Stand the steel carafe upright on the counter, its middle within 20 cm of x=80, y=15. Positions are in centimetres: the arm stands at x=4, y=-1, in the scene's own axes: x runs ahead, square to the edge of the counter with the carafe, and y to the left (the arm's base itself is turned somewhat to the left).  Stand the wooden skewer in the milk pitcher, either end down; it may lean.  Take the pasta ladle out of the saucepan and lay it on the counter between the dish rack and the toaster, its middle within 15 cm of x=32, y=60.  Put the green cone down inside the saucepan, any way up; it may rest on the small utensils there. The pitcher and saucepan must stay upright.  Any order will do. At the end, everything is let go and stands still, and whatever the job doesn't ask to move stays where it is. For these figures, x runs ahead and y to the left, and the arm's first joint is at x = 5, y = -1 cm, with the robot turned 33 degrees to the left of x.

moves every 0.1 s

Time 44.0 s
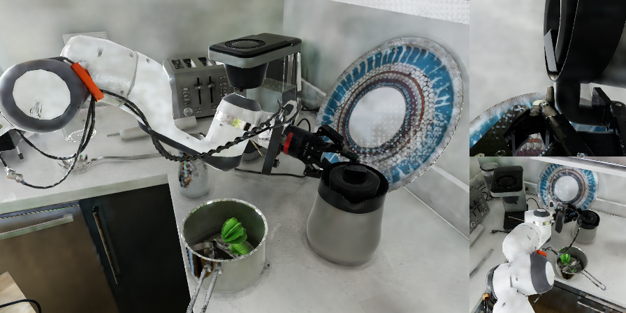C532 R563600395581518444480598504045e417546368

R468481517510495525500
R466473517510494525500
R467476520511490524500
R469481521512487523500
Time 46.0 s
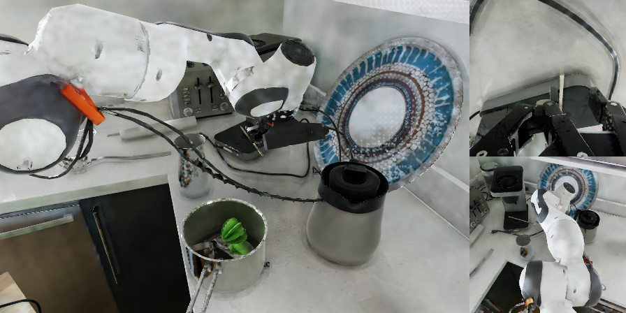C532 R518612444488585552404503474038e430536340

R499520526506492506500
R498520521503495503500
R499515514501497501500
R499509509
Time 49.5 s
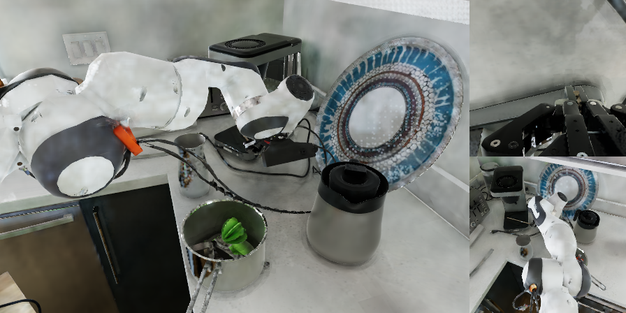C532 R513630457479582554406498467006e437550347

R506502503500502498495
R505502503500502498494
R503502502
R502502501
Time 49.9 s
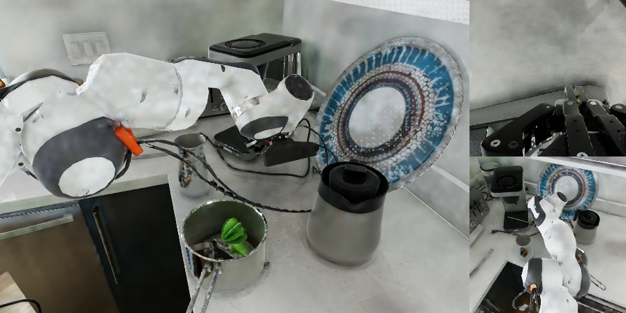C532 R515630457481582554405500467006e437550348

R501502500
R500502499
R500502499
R500502499
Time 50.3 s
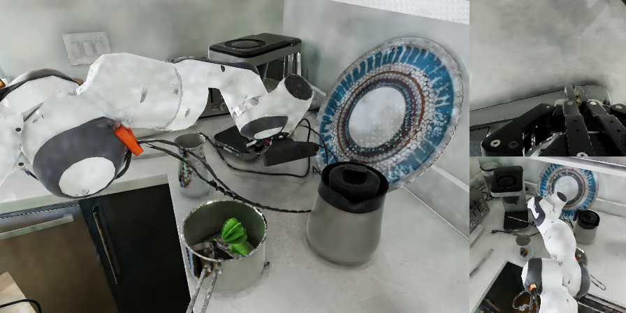C532 R515630458482582554405500468006e437550348

R500502499
R500502499
R500502499
R500502499
R500502499
R500495498
R500488496
R496476492499500499495
R490463487498500499495
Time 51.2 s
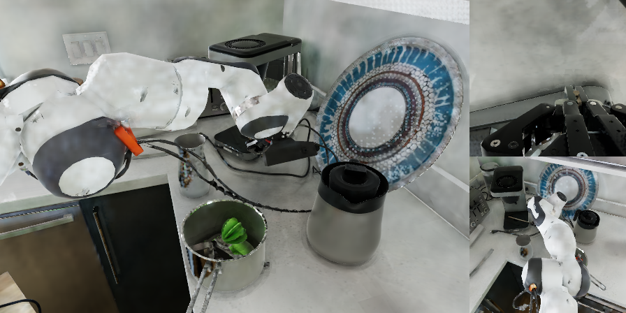C532 R515630457482582554405500469006e437550348

R473452480495500498495
R456445472492500497495
R440436464486499495495
R431430457482499494495
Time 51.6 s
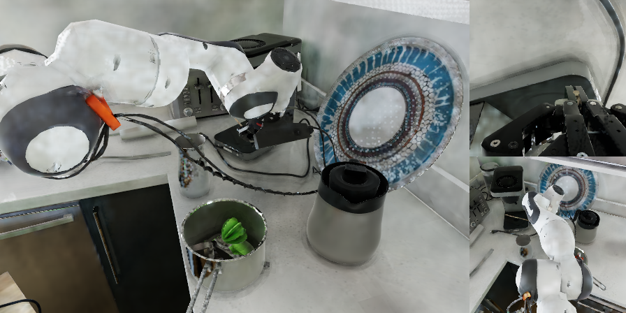C532 R509616455486586549405503469006e429538345

R429423454478499492495
R429420452475499491495
R434417453473500490495
R438416456472500489495
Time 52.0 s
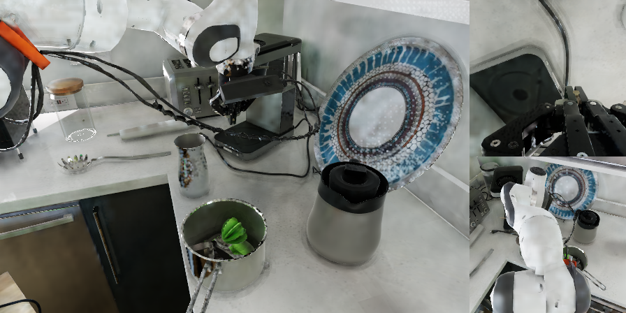C532 R494596447494595531406505467006e414523342

R444416459470500488495
R449416462468500487495
R454416467466500486495
R459416472465501486495
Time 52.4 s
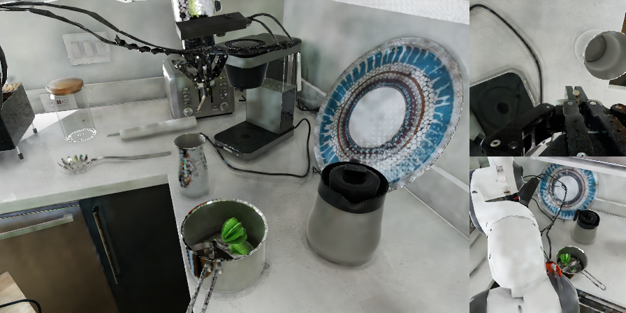C532 R478568436512599494407509463006e401517344

R463423476463501485495
R468430481463501486495
R472446487463501486495
R475459491464501487495
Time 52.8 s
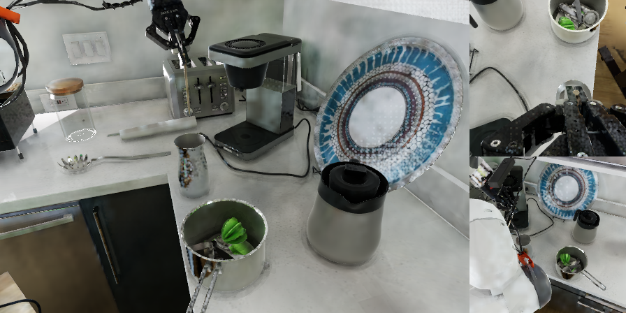C532 R469548428532583454410512458006e398524359

R479472494467501489495
R481478493471501490495e484548554
R483488490477502493495e486523527
R486498487480501496495
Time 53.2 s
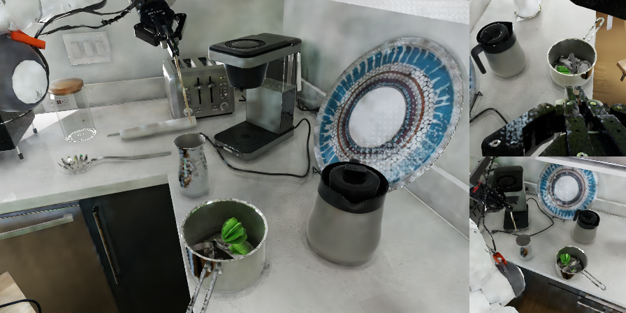C532 R464544428544558432412514455006e393537375

R491503486486501499495
R494506485490501502495
R495502485494501503495
R494498486496501503495
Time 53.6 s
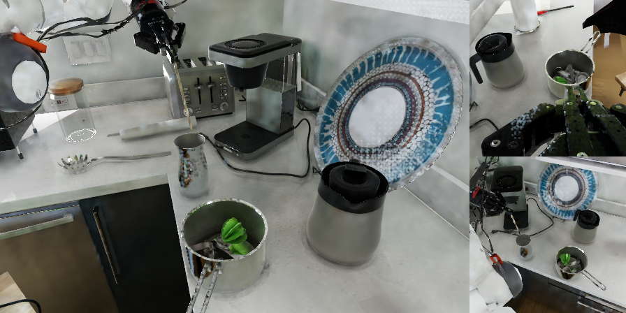C532 R463547428545551426412512454006e392538376

R494495487498501503495
R494493487499501503495
R494493487499501504495
R494493488499500504495
